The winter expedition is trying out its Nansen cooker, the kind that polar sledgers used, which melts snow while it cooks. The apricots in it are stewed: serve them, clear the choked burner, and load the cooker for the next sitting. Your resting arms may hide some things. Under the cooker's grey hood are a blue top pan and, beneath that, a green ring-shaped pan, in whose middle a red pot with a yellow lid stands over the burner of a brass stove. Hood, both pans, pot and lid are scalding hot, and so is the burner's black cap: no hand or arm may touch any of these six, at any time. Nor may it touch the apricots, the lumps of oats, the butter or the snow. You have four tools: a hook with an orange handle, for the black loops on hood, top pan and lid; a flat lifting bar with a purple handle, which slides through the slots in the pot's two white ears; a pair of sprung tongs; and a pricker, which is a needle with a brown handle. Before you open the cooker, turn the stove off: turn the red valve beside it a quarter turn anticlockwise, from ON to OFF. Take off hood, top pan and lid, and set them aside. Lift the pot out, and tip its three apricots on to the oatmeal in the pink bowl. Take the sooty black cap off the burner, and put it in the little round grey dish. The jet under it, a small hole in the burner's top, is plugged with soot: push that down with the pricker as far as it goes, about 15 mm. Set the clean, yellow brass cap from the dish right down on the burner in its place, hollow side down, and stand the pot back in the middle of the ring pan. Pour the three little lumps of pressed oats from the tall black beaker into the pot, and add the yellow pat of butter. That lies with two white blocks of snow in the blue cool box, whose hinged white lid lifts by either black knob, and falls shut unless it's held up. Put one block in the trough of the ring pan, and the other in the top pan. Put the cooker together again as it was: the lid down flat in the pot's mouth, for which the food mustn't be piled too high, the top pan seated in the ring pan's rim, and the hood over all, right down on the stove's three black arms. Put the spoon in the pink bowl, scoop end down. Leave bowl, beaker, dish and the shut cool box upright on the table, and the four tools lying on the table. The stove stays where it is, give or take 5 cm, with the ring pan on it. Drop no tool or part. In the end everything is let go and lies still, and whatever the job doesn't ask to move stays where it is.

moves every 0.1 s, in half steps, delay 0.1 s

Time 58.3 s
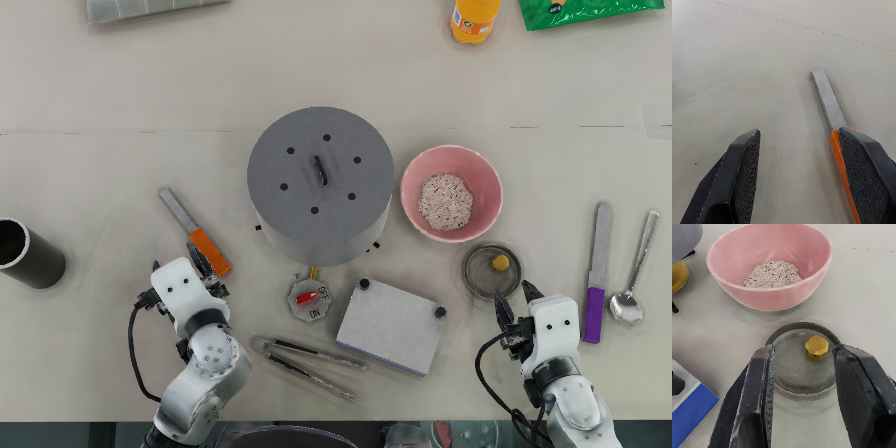C573 R554714295479540589597502522031e570678211 L448721308453539579586499551040e446711231

R589520486502534496500 L553506506500478504500
R581518485502530496500 L547502507500482504500
R579516485502530496500 L531498505500492504500
R573516484500528496500 L518496502e532500495
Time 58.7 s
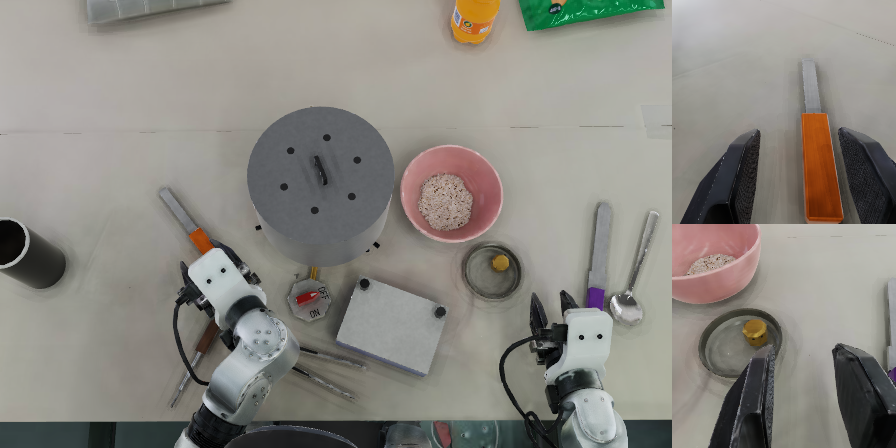C573 R566717293495538592600502505030e568680208 L455723309442540571577501563040e457712236

R569516483500526496500 L516494502e527500489
R559514484499522494500 L513490505
R551512486500518496500 L513486507504504502500
R543510487500514496500 L515488504504506502500
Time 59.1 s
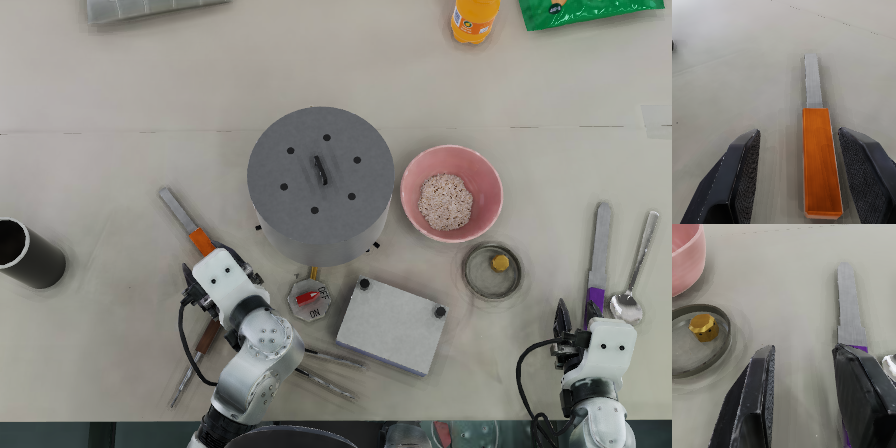C573 R575720291507537592600502491030e566683207 L455723309440540570576502564040e460712236

R539506490498512496500 L512492503
R533504490498512496500 L510494503e512500497
R531502491498510496500 L506498501e512500497
R531504491500510498500
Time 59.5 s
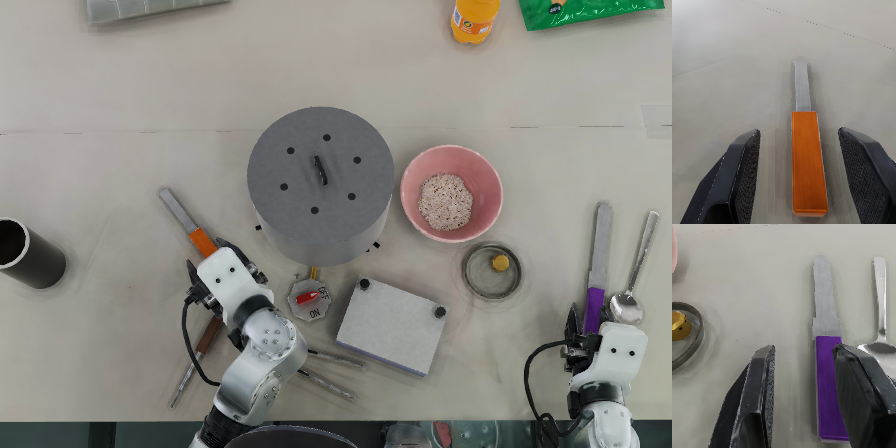C573 R579722290513538592599501486030e566684207 L457722309442538572578501563040e460712236

R531504491500510498500
R527502493500510498500
R519498494498506496500
R517498494
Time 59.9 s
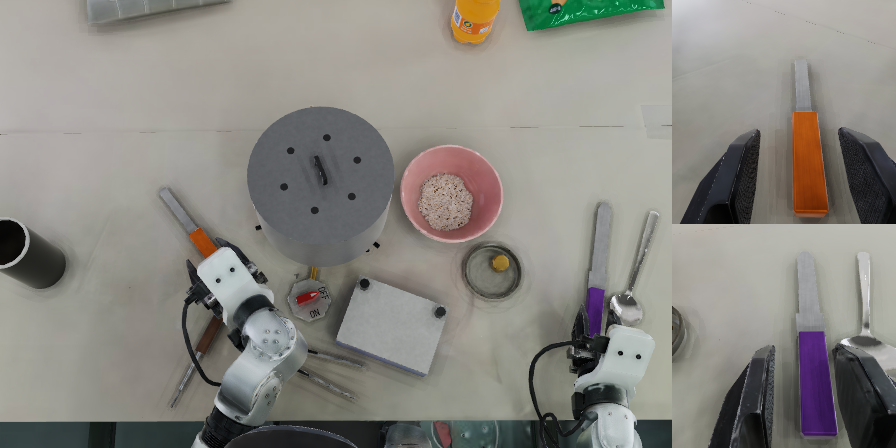C573 R582723290517537591598502482030e565684207 L457722309441538572578502563040e461712235

R513498495
R513498495
R513498495
R512500495
